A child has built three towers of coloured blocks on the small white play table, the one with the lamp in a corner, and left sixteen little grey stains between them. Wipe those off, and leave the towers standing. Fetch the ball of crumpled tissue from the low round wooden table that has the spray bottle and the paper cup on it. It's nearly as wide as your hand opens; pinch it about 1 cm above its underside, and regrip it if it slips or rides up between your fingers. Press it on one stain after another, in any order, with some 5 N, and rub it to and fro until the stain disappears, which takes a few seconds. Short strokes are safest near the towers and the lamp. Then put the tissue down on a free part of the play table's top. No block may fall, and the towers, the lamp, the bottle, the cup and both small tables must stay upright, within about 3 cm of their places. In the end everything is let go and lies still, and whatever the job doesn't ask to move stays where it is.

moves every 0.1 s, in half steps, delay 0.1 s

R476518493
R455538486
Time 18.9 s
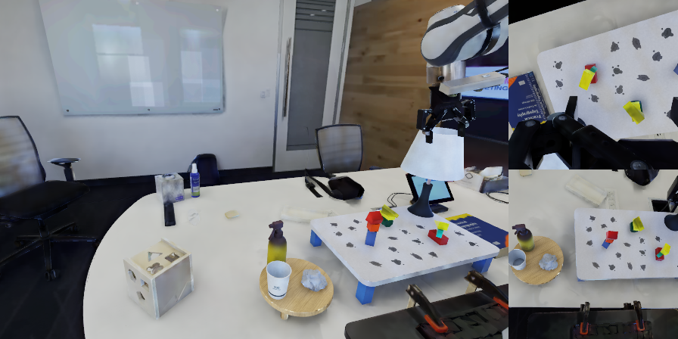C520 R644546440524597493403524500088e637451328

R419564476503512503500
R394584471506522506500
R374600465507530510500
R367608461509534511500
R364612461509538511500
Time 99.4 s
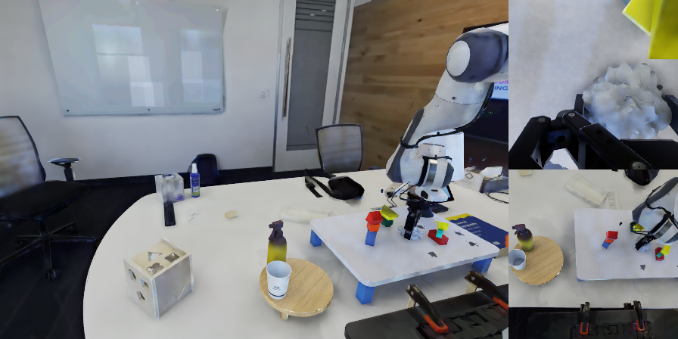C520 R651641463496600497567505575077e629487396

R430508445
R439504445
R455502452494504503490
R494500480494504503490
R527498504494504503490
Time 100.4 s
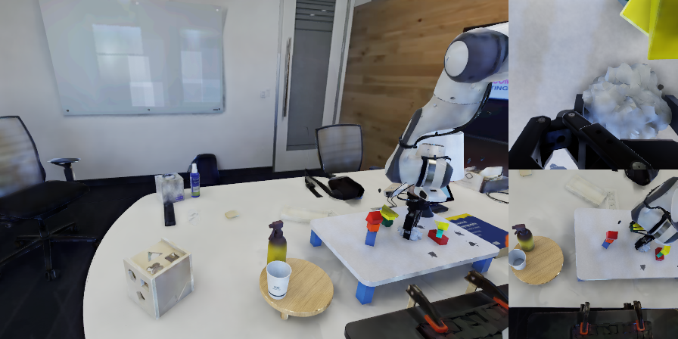C520 R651642463496600498569504572077e628487396

R453506468
R429506449
R426504444
R432502447
R450500454494502503490
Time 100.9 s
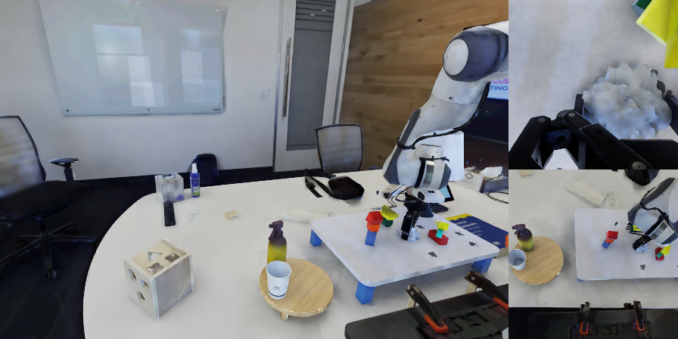C520 R647642461497600499568502573077e627486396

R490500482494504503490
R523498506494504503490
R548498528494504503490
R552500532
R545504528
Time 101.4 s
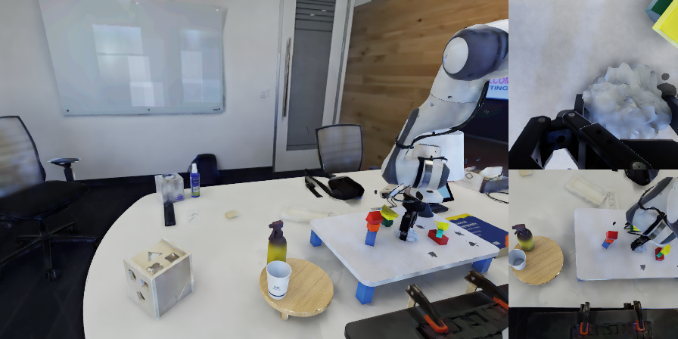C520 R648641462496600497569504572077e626486395

R526508517
R487506490
R457506466
R433506448
R429506444
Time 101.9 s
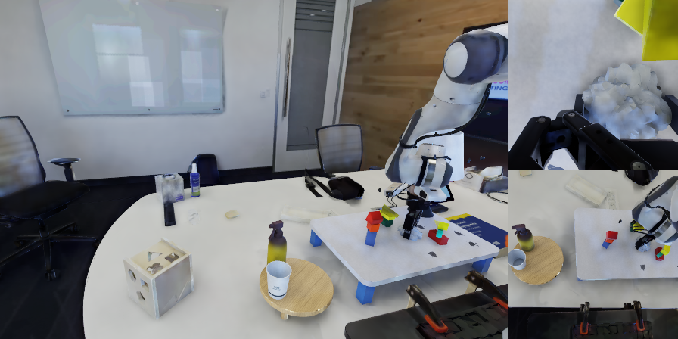C520 R650642463497600498569504572077e628487396

R436504445
R452502452
R491500480
R523500506497504503490
R548500525497504503490
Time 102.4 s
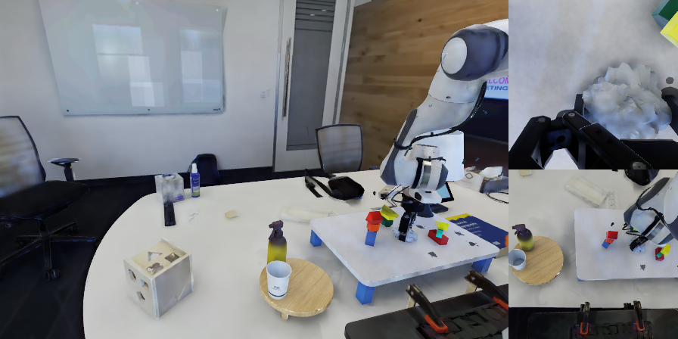C520 R645642460498600498567503574077e625486395

R551500531
R543502525
R526506517
R487506490
R456506468
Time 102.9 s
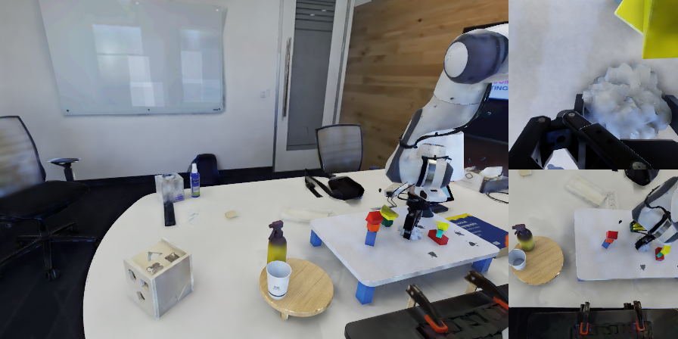C520 R651642463496600498570504572077e628487396

R433506448
R429504444
R436502445
R450500454494502503490
R490498482496504504490
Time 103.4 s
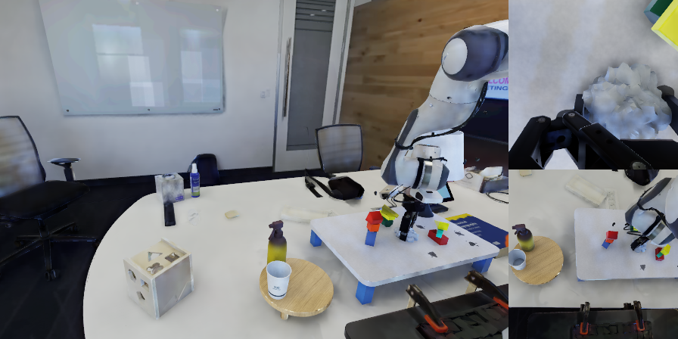C520 R646642460498600499567503574077e626486395

R523498506496504504490
R547498527496504504490
R552498532
R543500528
R524504518
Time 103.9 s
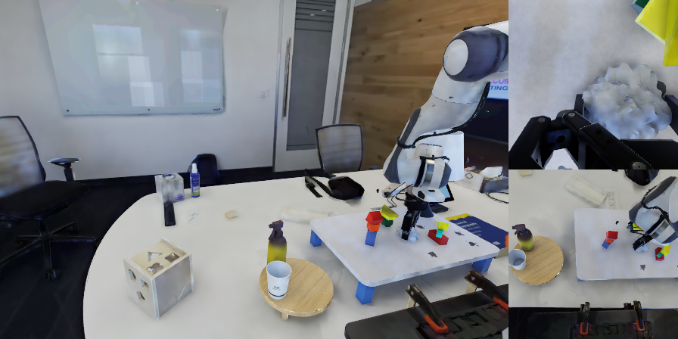C520 R649641462496600498569504572077e627486396

R486504492
R455504469
R432504449
R429502444
R438500447497494500490
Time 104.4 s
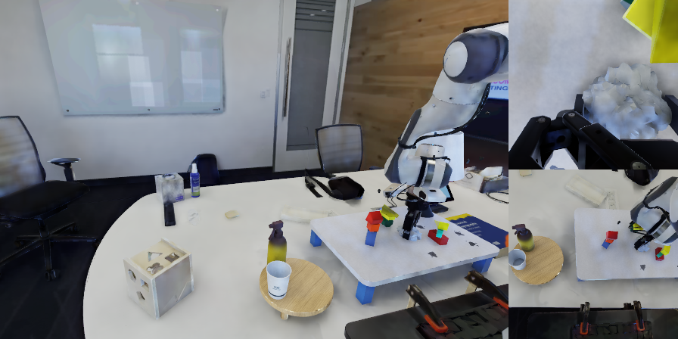C520 R649642462497600498568504573077e627487396

R453498454496492501490
R487498473499490501490
R517496489500486500490
R540496508501478499490
R552496524506474497490
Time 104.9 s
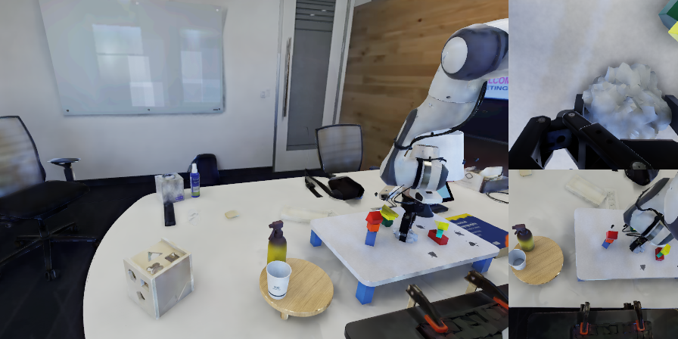C520 R645642459498600498564503577077e625486395

R551496528506478497490
R544500538504478499490
R530502544501478499490
R520504545500478500490
R511506540499480501490
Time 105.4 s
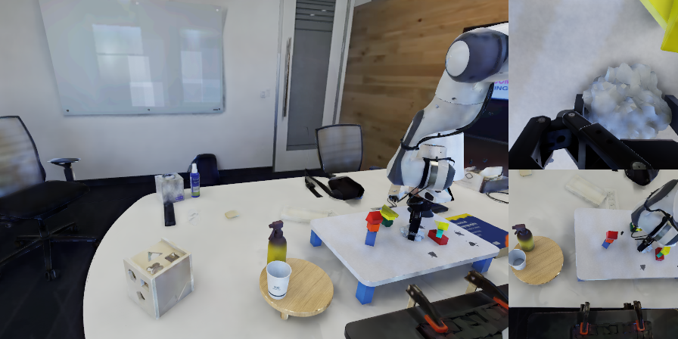C520 R654642464499600500552501585077e629487396

R510506532497482503490
R511506528497482503490
R513508524497482503490
R514508523496484501490
R514508523496484501490
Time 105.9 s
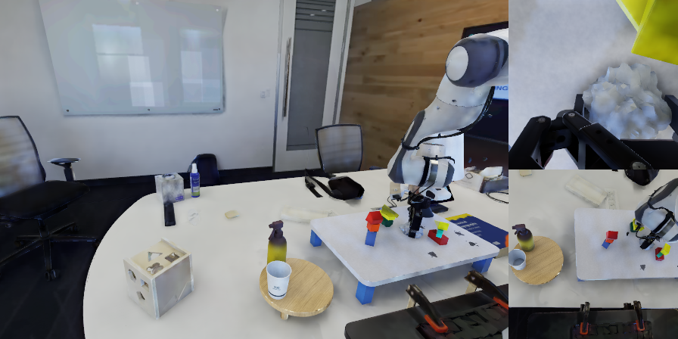C520 R656642468499600499544502590077e631489398

R513508518496486501490
R509508514496490501490
R504508510497494500490
R501508507
R503508506
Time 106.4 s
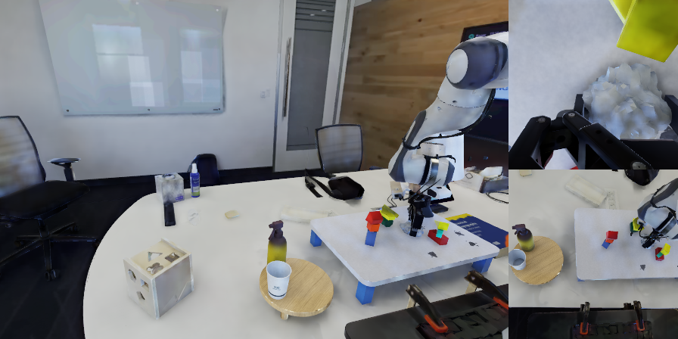C520 R657642470498600498541503591077e633490399

R500500500500500500490
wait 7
R516500510500506503490
R530500518499514504490
R544500524497512506490
R552502527497510506490
R541504521499508504490
R523506514
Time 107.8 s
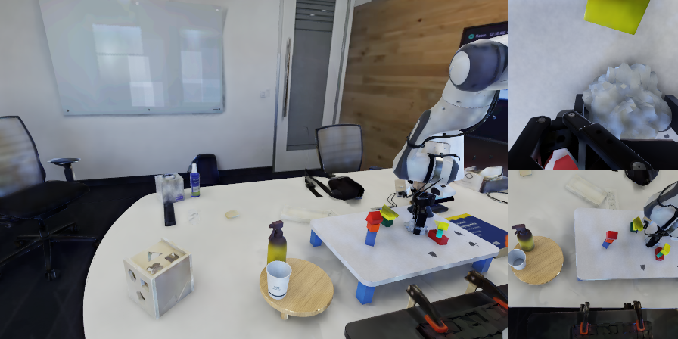C520 R663641472497600498545503589077e635491399

R475508500
R436508488
R435508486
R441506486
R452504483
